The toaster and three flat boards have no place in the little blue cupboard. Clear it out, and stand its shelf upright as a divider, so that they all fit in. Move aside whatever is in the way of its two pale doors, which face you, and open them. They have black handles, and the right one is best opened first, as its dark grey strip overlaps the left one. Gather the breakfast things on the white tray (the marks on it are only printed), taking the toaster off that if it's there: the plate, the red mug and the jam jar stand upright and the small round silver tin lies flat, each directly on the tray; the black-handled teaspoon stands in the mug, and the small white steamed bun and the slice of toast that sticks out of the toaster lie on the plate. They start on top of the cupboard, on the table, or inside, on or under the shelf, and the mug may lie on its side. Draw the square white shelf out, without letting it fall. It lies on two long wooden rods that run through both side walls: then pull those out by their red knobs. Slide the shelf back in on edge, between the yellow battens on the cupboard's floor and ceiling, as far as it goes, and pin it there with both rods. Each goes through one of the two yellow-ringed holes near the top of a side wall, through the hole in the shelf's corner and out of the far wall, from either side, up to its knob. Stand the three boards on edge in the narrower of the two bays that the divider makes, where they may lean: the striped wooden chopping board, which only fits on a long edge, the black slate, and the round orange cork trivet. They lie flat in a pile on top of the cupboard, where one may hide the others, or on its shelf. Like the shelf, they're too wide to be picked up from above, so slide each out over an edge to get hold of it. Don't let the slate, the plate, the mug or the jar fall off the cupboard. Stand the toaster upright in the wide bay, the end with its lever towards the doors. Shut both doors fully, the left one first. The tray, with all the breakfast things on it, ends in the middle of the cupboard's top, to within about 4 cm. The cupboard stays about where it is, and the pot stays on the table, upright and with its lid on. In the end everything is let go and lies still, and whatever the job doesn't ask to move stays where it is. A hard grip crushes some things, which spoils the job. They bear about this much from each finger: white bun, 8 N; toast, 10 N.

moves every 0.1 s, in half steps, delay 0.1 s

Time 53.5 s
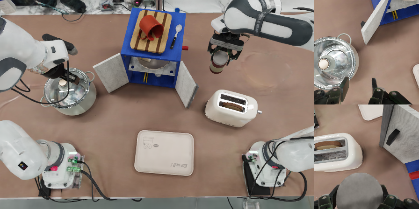C570 R574691373496596473408507538069e631591290 L417671340506598516592501460041e340610233

R481498396504496504490
R483498410504498506490
R481498406504498506490
R479498402504500508490
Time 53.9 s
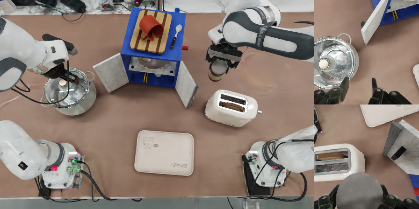C570 R571691361499596474407508536069e634590282 L417671340506598516592501460041e340610233

R475498394502500508490
R479498408502500510490
R477498404502500510490
R475498402502500510490
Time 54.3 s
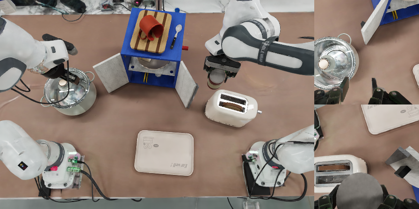C570 R568691350500597475406509534069e636589275 L417671340506598516592501460041e340610233

R471498392500500510490
R477498408500500510490
R477498406500500510490
R475498404500500512490
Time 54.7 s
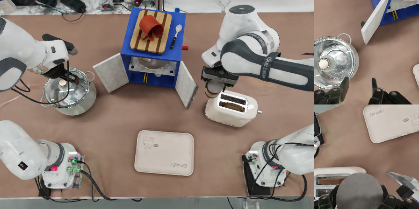C570 R565690338502597475406510532069e639590269 L417671340506598516592501460041e340610233

R471498394500500512490
R477498410500500512490
R475504408500500510490
R473510408498500512490
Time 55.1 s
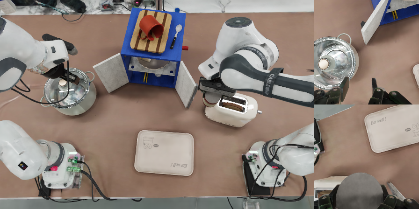C570 R561690326502597475405509529069e642590264 L417671340506598516592501460041e340610233

R467516400498498512490
R473514418498500512490
R471524420496498512490
R467532424494498514490
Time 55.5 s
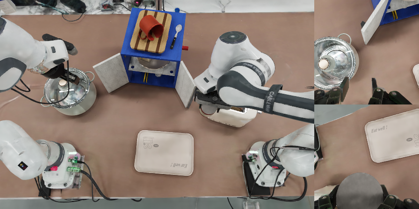C570 R556693315502597475404509527069e644591261 L417671340506598516592501460041e340610233

R461542420492496514490
R467536432492498512490
R463546440490496512490
R457558445488496512490
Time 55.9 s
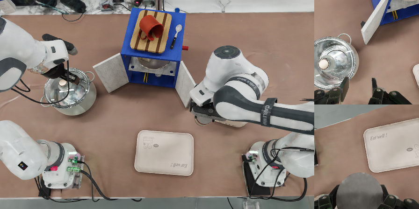C570 R552698306501596474403507523069e643591261 L417671340506598516592501460041e340610233

R449570445486494512490
R459560454486496510490
R456566457484494512490
R454570461484492512490
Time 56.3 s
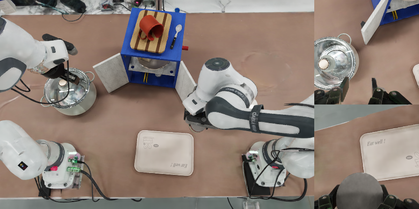C570 R546707300500595470402506520069e638590266 L417671340506598516592501460041e340610233

R450574461484490514490
R458564466484492512490
R460556468486494510490
R462546472486494510490
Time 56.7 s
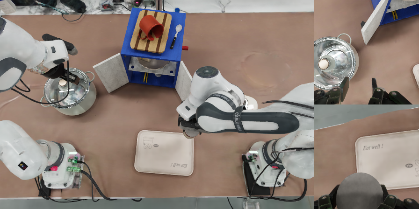C570 R541718296499594465401505515069e631590273 L417671340506598516592501460041e340610233

R462536476488496512490
R464530478488496512490
R470526480490496510490
R474520482492498510490
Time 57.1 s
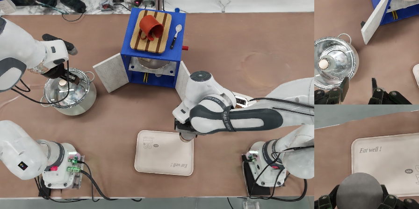C570 R537723294499593462401504512069e626591278 L417671340506598516592501460041e340610233

R476518482492498508490
R478516482492500508490
R480514482492500508490
R480516484494500510490
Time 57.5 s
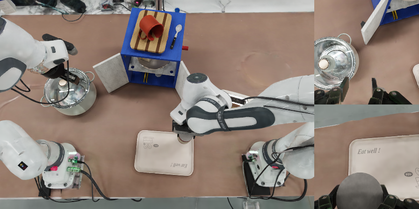C570 R535726293499592461401503511069e623591280 L417671340506598516592501460041e340610233

R482512486494500508490
R486508488494500508490
R488502488494500508490
R490500490496500508490
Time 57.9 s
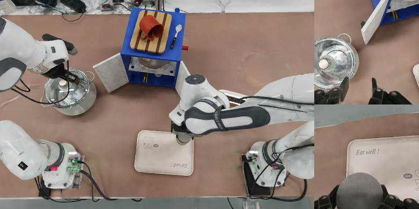C570 R534727292498592460401503510069e621592282 L417671340506598516592501460041e340610233

R492500490496502508490
R492500490496502508490
R496500494496502506490
R502502498
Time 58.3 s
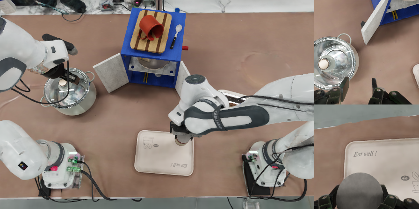C570 R532727291496591458401500511069e621592282 L417671340506598516592501460041e340610233

R506504500
R508504502
R508502500
R504500500
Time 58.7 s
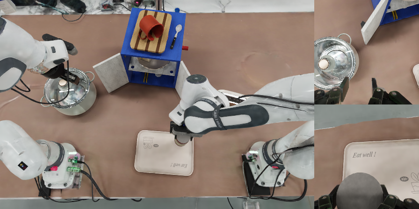C570 R533728291495590458401500511069e621592282 L417671340506598516592501460041e340610233

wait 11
R500516500
R500532498
R502536498
R500544496
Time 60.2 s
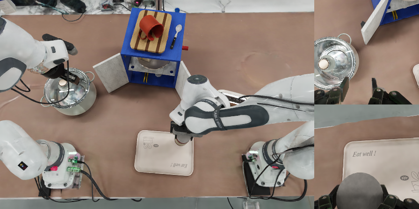C570 R533729292494591459401499512069e620592282 L417671340506598516592501460041e340610233

R498548494
R496546494
R496544494
R496540494
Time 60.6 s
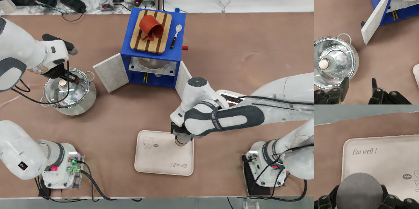C570 R533733292494591459401499512069e618593284 L417671340506598516592501460041e340610233

R496536494
R496534492
R494534492
R496532492
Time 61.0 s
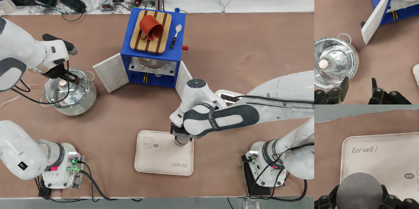C570 R533736292494591459401499512069e616594286 L417671340506598516592501460041e340610233

R496530492
R496524492
R496520492
R496516492498498500517
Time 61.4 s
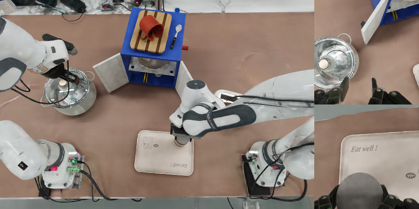C570 R534738292494591459401499512069e615594287 L417671340506598516592501460041e340610233

R494516492498498500517
R494514492498498500517
R496510494498498498513
R496508496
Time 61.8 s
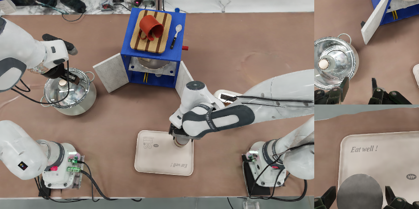C570 R533739291495591458401499511085e614595288 L417671340506598516592501460041e340610233

R496506500
R498506502
R500504504
R502502504
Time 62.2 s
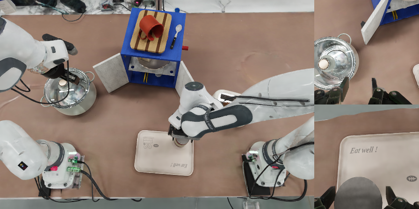C570 R533740290495590457401500511085e613595288 L417671340506598516592501460041e340610233

R502500506
R504498506
R504498506
R506498504
R506498504
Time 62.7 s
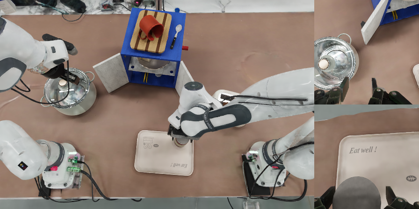C570 R532740291495590457401500511085e613595289 L417671340506598516592501460041e340610233

R504498502
R504498500
hold
hold
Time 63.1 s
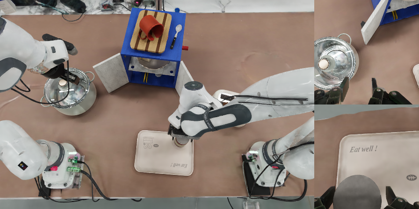C570 R533740291495591458401500511085e613595289 L417671340506598516592501460041e340610233

hold
hold
hold
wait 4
R504462516
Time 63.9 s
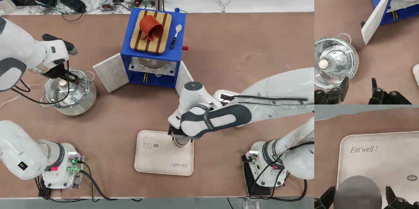C570 R533740291496590458401500511085e614595288 L417671340506598516592501460041e340610233

R508426530
R503394550506502502500
R497376562510506504500
R481376580522514508500
